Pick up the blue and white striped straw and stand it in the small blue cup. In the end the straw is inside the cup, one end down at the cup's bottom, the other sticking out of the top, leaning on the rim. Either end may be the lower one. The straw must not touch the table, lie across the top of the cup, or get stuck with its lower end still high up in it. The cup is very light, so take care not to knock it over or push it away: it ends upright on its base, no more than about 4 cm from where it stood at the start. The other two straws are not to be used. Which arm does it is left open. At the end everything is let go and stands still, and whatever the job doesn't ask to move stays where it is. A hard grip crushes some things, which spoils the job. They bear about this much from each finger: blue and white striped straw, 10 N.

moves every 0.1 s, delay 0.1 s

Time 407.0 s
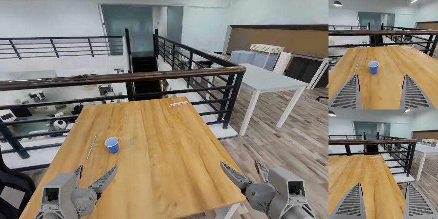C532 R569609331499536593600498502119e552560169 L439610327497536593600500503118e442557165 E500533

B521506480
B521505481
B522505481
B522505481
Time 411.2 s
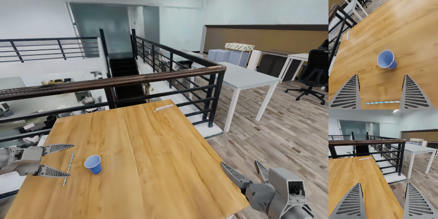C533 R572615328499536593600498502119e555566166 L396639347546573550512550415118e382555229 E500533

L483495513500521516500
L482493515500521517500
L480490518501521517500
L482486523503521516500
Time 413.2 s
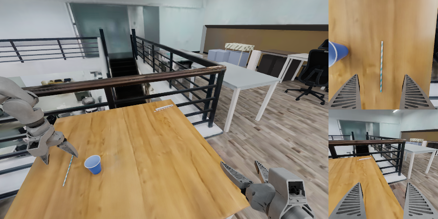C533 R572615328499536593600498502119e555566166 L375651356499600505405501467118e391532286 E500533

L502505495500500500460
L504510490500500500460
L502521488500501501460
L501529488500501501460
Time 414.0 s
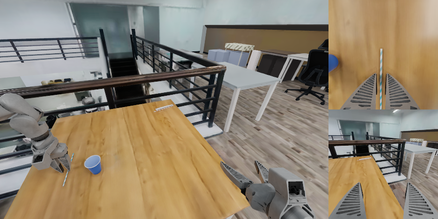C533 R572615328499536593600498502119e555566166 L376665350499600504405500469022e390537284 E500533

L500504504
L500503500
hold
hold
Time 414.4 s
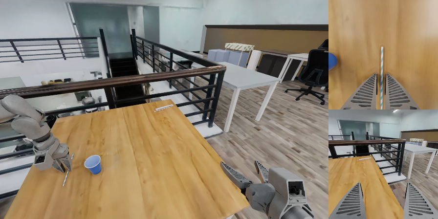C533 R572615328499536593600498502119e555566166 L376666351499600505405500469021e391537284 E500533

L500503500
L500505500
L500505500
L500504500
L499502500500500500485
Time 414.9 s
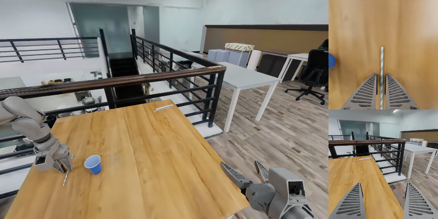C533 R572615328499536593600498502119e555566166 L376667351499600505405500469021e391538284 E500533

L499501500500500500485
hold
hold
hold
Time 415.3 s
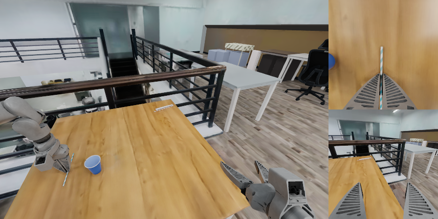C533 R572615328499536593600498502119e555566166 L376668351499600505405500469004e391538285 E500533

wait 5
L501493500
L501485499
L499472496497505503500
L496463494495510505500
L498459495493516507500
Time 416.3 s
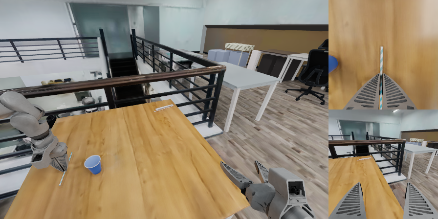C533 R572615328499536593600498502119e555566166 L376661349496600502404497473004e391534285 E500533

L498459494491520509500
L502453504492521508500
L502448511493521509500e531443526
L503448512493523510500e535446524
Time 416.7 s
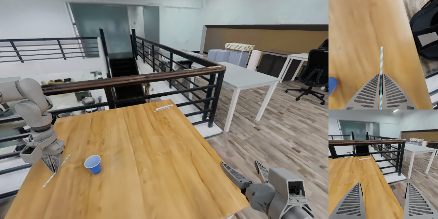C533 R572615328499536593600498502119e555566166 L374651341484598487401484499004e397522292 E500533

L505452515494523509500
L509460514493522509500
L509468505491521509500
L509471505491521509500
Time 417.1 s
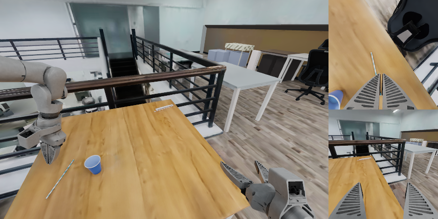C533 R572615328499536593600498502119e555566166 L374636342467593482409473531004e410507300 E500533

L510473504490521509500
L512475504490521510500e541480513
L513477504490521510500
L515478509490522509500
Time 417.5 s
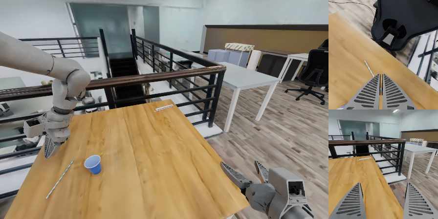C533 R572615328499536593600498502119e555566166 L376626342450584481426469559004e424499305 E500533

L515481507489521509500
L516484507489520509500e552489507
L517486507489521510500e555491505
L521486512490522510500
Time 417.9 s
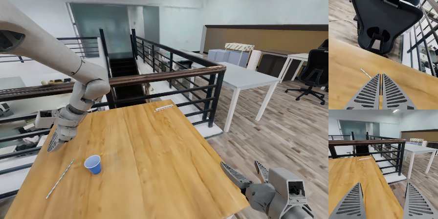C533 R572615328499536593600498502119e555566166 L381619345434574485450472582004e440495309 E500533

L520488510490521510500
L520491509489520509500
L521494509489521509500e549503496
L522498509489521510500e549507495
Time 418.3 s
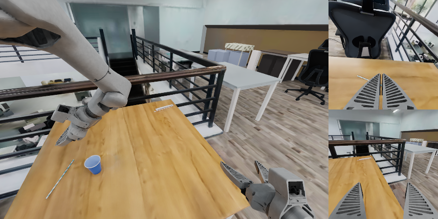C533 R572615328499536593600498502119e555566166 L388614349423563496479481596004e457495309 E500533

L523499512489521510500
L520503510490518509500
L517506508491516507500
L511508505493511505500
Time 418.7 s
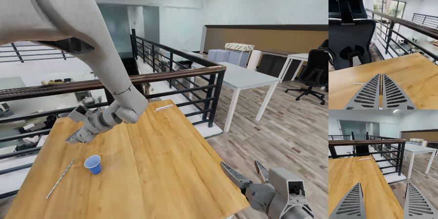C533 R572615328499536593600498502119e555566166 L396614354416553510507493600004e473499308 E500533

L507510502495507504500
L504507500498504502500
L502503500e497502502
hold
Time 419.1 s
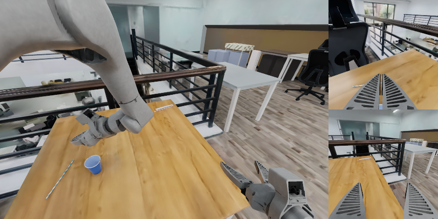C533 R572615328499536593600498502119e555566166 L399616356415550515517499599004e477502308 E500533

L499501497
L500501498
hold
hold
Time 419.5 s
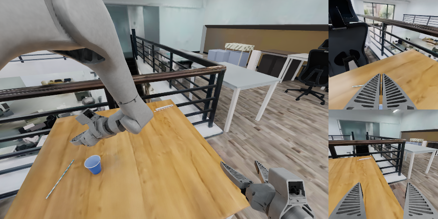C533 R572615328499536593600498502119e555566166 L398616356415550515517499599004e476502309 E500533

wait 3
L495503498502496498540
L490506496504491495540
L485510494507485491540
L483513493509481489540
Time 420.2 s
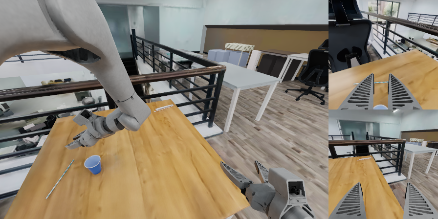C533 R572615328499536593600498502119e555566166 L396618354416554510508495600044e472502310 E500533

L483513493510479488540
L484513494511479487540
L485512495511479487539
L486511496511479488525e466495500
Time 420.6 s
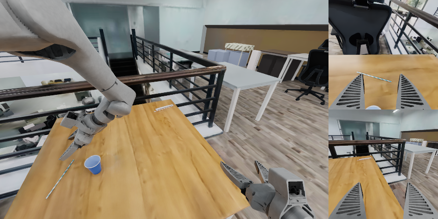C533 R572615328499536593600498502119e555566166 L390624350426567495478483596102e458500312 E500533

L488511497511479488510e467496498
L488511498511480487500
L488512497510480487500
L488512498510479487500
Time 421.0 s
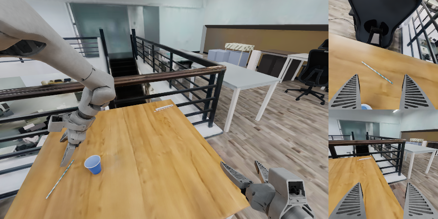C533 R572615328499536593600498502119e555566166 L386629348441580486449476582118e443499311 E500533

L488512498511479488500
L488512498511479488500
L489513498511479487500
L489514499511479488500
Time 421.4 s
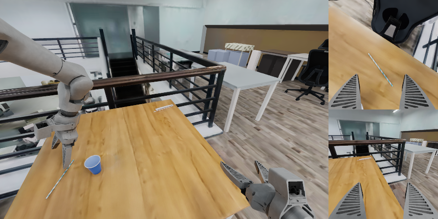C533 R572615328499536593600498502119e555566166 L382635346460590484423477560118e428499307 E500533

L488514498511479488500e454509480
L488515498510479488500e453511476
L487517494510478487500
L487520492510478487500
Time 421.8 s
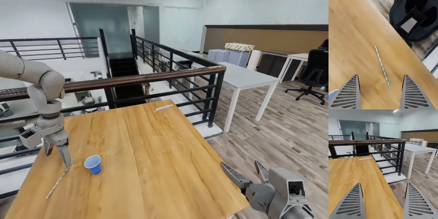C533 R572615328499536593600498502119e555566166 L379641345481597489407485533118e412502299 E500533

L488518496509481489500
L488517498508483491500
L491514499506488493500e477515481
L492513497505491495500e481514483
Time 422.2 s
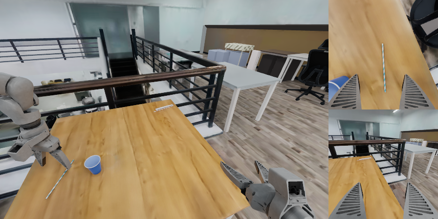C533 R572615328499536593600498502119e555566166 L376647344497600498400497508118e400507291 E500533

L494509494502494497500
L497503499
L499500503
L500500502
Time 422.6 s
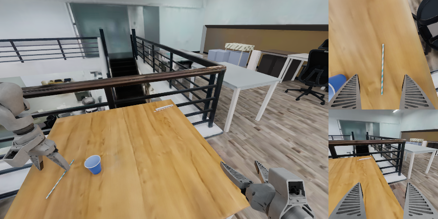C533 R572615328499536593600498502119e555566166 L374650342500600500400500502118e396510287 E500533

L500499502
L500499502
L501499502
hold
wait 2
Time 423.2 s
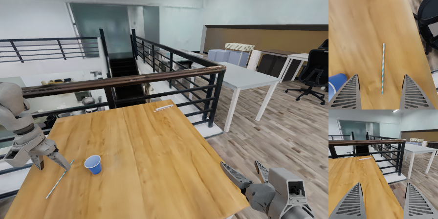C533 R572615328499536593600498502119e555566166 L374650343501600501400501501118e396510287 E500533

hold
L498506495500501501460
L496512490500501501460
L497522488500501500460
L497529489500501500460
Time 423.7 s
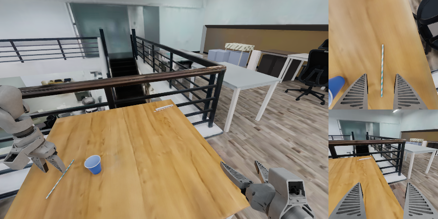C533 R572615328499536593600498502119e555566166 L373653341500600502400500502070e395511287 E500533

L498531491499501500460
L498530493499500500478
L500521497499500500495e500516504
L501515497e499512502
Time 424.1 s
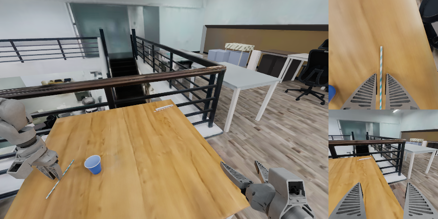C533 R572615328499536593600498502119e555566166 L373664340500600502400500503022e395517288 E500533

L497510491
L497505493
L498501498
L499501499
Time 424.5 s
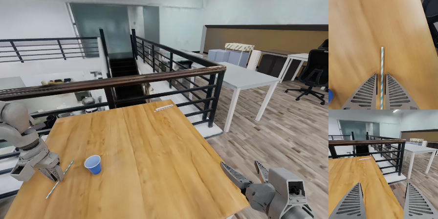C533 R572615328499536593600498502119e555566166 L373667338500600501400500503021e395520289 E500533

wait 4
L499502499
L499504499
L499503500
L500502500
L500501501500500500485
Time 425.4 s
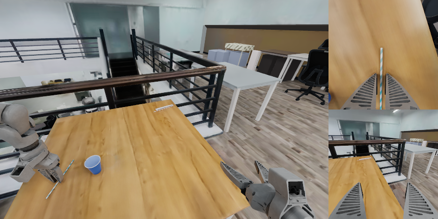C533 R572615328499536593600498502119e555566166 L373668338500600501400500503021e395520289 E500533

L500501501500500500485
L500501501500500500494
hold
hold
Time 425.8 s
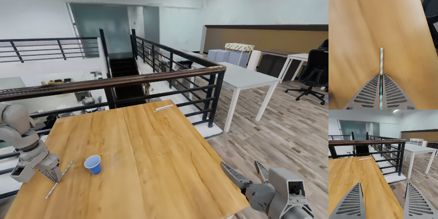C533 R572615328499536593600498502119e555566166 L372668338500600501400500503004e395520289 E500533

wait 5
L502493500
L502485500
L499470498497505503500
L497460497495510506500
L501454500492515509500
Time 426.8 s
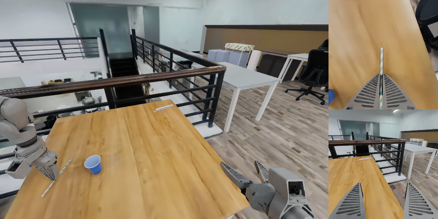C533 R572615328499536593600498502119e555566166 L371660337497600498400497507004e395516288 E500533

L502453500490518511500
L504456502490519511500
L505460501490519511500
L507464502489519512500
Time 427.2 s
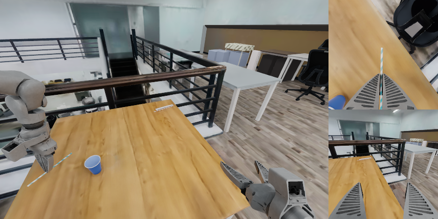C533 R572615328499536593600498502119e555566166 L371643337480597488406485532004e403505293 E500533

L508466503489519512500
L509469504489519513500
L510471504489519513500
L512473505489519512500e550485519
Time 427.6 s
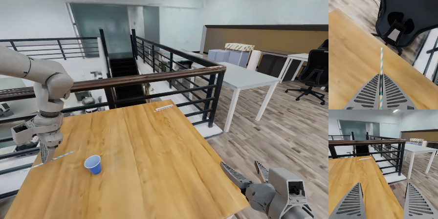C533 R572615328499536593600498502119e555566166 L374629339457589481424477561004e419497301 E500533

L514475505489519512500e554487518
L518476511489520512500
L518479510489520513500
L519483509489519513500
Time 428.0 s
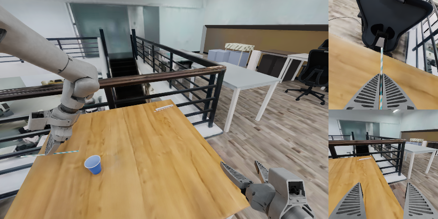C533 R572615328499536593600498502119e555566166 L379620342441579482445477580004e435494307 E500533

L520484509489519513500
L521487510489519513500
L522490509489519513500e558510502
L523494510488519513500e559515499
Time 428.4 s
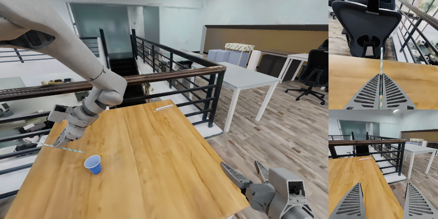C533 R572615328499536593600498502119e555566166 L386615347424565489472482594004e454496310 E500533

L525496512488519513500
L521501510490517511500
L517505508491515510500
L511507505494510507500
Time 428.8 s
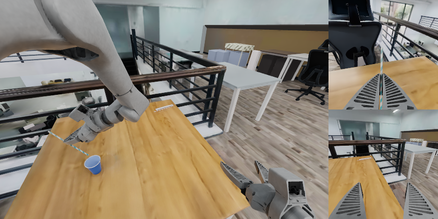C533 R572615328499536593600498502119e555566166 L395613353414551502498494600004e473502310 E500533

L508510502496506504500
L503506500498503502500
hold
hold
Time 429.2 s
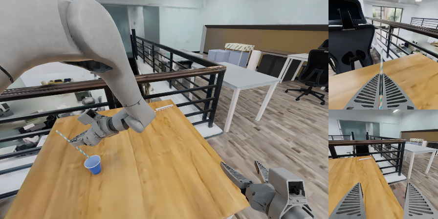C533 R572615328499536593600498502119e555566166 L398616354412547506506499600004e478507310 E500533

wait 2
L501507499
L503515499
L506526499
L507532498
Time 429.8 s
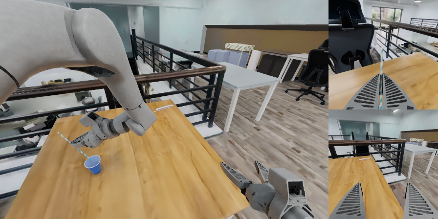C533 R572615328499536593600498502119e555566166 L398620354412546507507499600004e479511311 E500533

L508536497
L508536497
L507531497
L505526498
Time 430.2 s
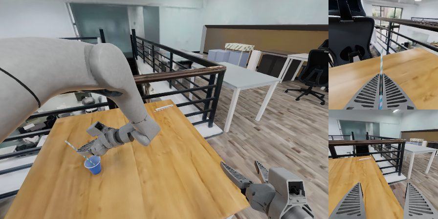C533 R572615328499536593600498502119e555566166 L401633354412547506507499600004e480523313 E500533

L503517499e496519503
L502511499e495513503
L499506496
L500502498
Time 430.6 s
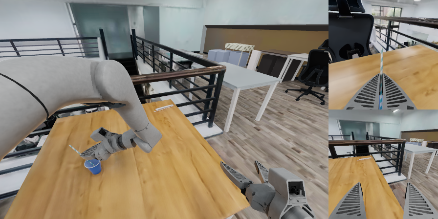C533 R572615328499536593600498502119e555566166 L403639354412546507507499600004e479529314 E500533

hold
hold
hold
L500500499500499500531
L500500499500499500531
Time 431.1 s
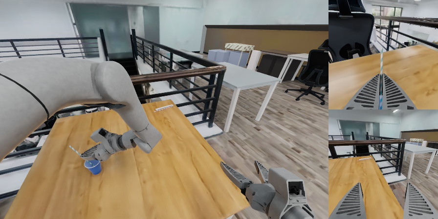C533 R572615328499536593600498502119e555566166 L403639354412546506507499600010e479530314 E500533

L500500500500500500519
hold
hold
hold
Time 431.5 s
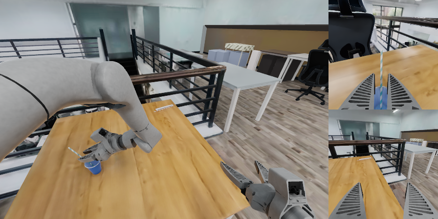C533 R572615328499536593600498502119e555566166 L403639353412546506506499600034e480529313 E500533

hold
L509494499
L519489498
L529479497
L534472496
L531471498
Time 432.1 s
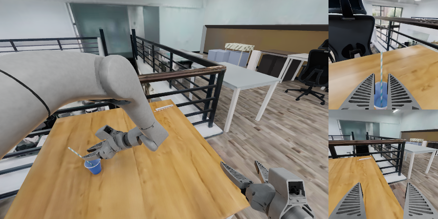C533 R572615328499536593600498502119e555566166 L411634353412547506507500600034e484525311 E500533

L526472499
L514484499
L505495499
L501500497
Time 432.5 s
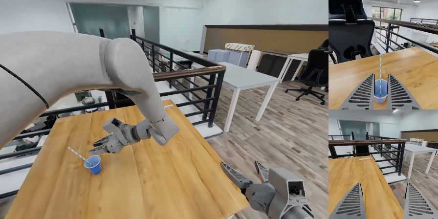C533 R572615328499536593600498502119e555566166 L419625353411546507507499600034e489519307 E500533

L501501497
L501501498
L501501498
L501501498
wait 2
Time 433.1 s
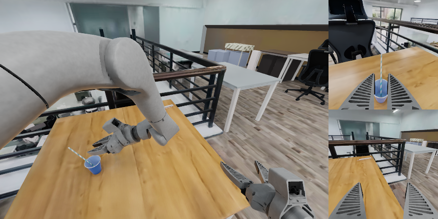C533 R572615328499536593600498502119e555566166 L419626352412546506507499600034e490519307 E500533

hold
hold
hold
hold
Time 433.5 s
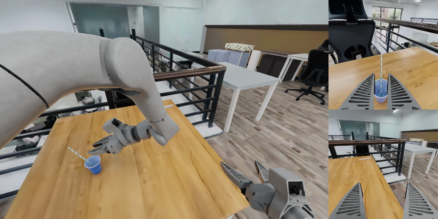C533 R572615328499536593600498502119e555566166 L419626352412546506507499600034e490519307 E500533

hold
hold
hold
hold
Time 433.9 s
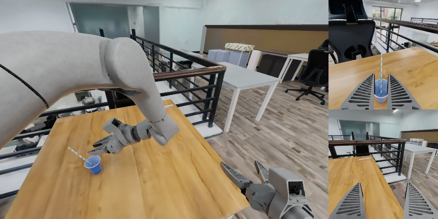C533 R572615328499536593600498502119e555566166 L419626352412546506507499600034e490519307 E500533

hold
hold
hold
hold
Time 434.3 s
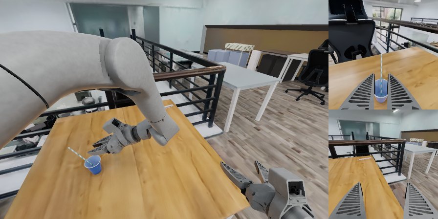C533 R572615328499536593600498502119e555566166 L419626352412546506507499600034e490519307 E500533

done
